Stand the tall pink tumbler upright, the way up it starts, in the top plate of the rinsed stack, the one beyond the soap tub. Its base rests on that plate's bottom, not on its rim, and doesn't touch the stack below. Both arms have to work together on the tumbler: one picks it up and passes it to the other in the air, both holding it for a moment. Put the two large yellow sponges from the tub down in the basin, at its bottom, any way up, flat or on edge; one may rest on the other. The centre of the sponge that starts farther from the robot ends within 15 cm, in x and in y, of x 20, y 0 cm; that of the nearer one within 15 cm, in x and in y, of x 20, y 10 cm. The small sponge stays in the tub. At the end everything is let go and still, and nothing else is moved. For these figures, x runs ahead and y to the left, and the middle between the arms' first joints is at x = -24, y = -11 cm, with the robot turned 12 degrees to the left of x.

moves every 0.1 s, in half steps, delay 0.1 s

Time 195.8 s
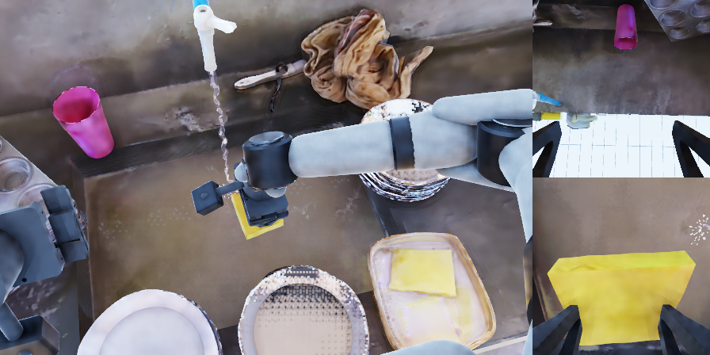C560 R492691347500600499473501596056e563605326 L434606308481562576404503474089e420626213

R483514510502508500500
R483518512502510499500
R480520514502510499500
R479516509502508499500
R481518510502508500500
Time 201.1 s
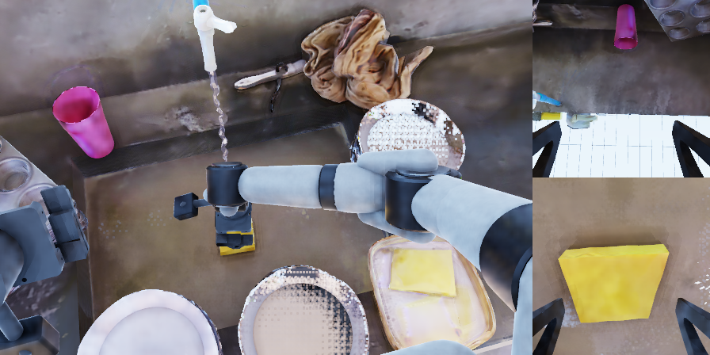C560 R480720353500600500496500600089e543628322 L434606308481562576404503474089e420626213

R501468496
R503468497
R505470497
R505472495
R501474494
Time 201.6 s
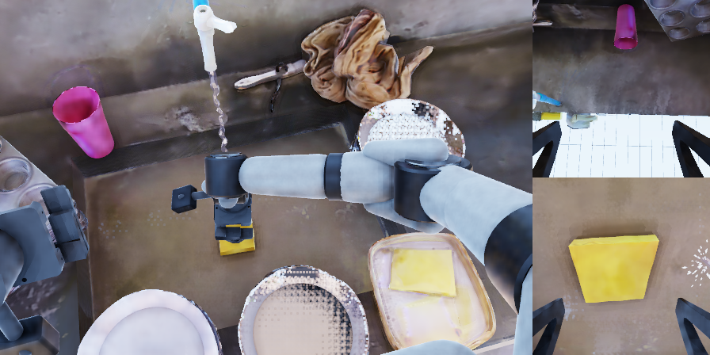C560 R480713353500600501496499600089e545624324 L434606308481562576404503474089e420626213

R503474495
R507472496
R510470494
R512470495
R510470494
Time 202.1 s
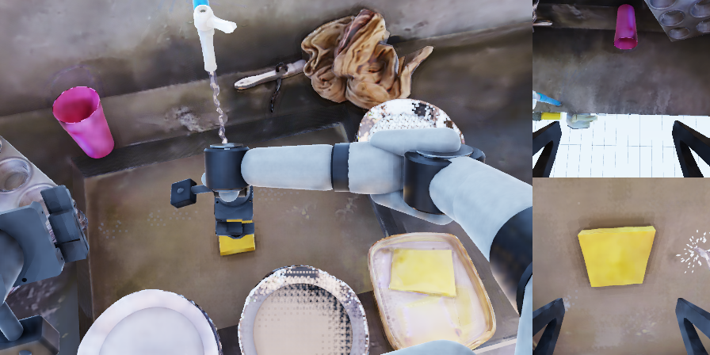C560 R481706352500600500495500600089e547620325 L434606308481562576404503474089e420626213

R509476496
R512478495
R516476492e515472506
R520474493e519468507
R520472501
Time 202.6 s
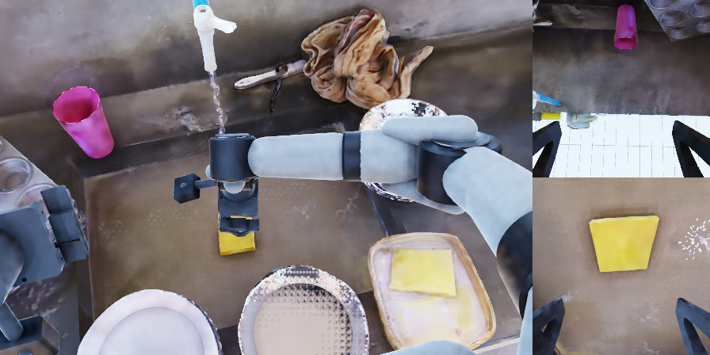C560 R483700351500600499496501600089e551616326 L434606308481562576404503474089e420626213

R522478495
R520482495
R524484496
R526484494
R529486493
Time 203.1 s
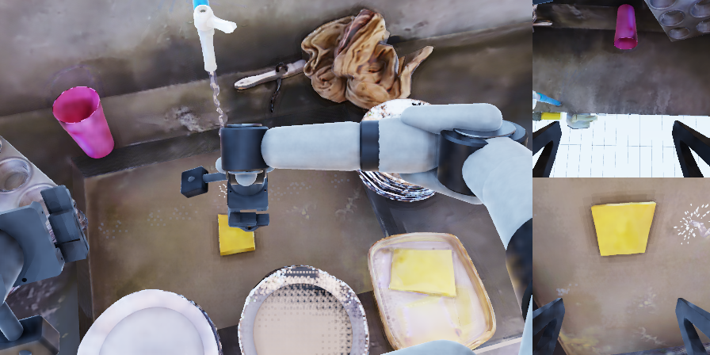C560 R487694351499600499495501600089e556611327 L434606308481562576404503474089e420626213

R530486495e523470500
R529484493e521466499
R528482497
R526484496
R527488490
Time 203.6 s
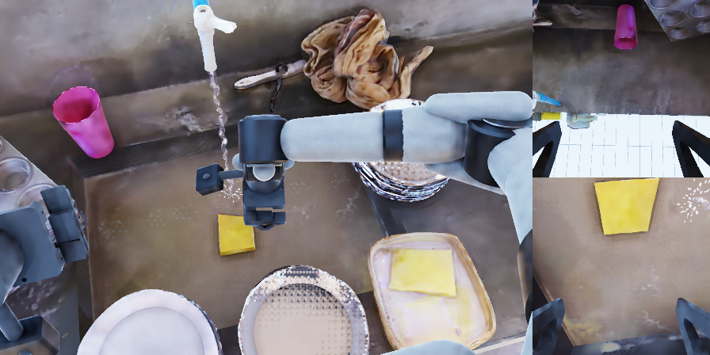C560 R494690350500600500496500600089e562606327 L434606308481562576404503474089e420626213

R529488491
R529488491
R529488493e522468495
R527488490e518464494
R528484495
